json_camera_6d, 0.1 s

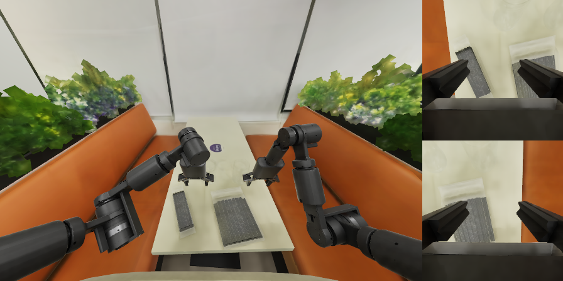R 219 208 682, -1 65 76, 100 1 0, 78. L -67 208 684, 0 65 76, 100 0 -1, 78. Base. Camera 703, 0 -85 -53
{"right": {"position": [0.219, 0.208, 0.682], "rotation": [0.007, -0.764, 0.645, 1.000, 0.010, 0.000], "gripper": 0.078}, "left": {"position": [-0.067, 0.208, 0.684], "rotation": [0.010, -0.758, 0.652, 1.000, 0.005, -0.010], "gripper": 0.078}, "base": [0.000, 0.000, 0.000]}

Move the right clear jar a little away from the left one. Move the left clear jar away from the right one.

{"right": {"position": [0.219, 0.208, 0.682], "rotation": [0.006, -0.765, 0.645, 1.000, 0.009, 0.001], "gripper": 0.078}, "left": {"position": [-0.067, 0.208, 0.685], "rotation": [0.010, -0.758, 0.652, 1.000, 0.005, -0.009], "gripper": 0.078}, "base": [0.010, -0.001, 0.000]}
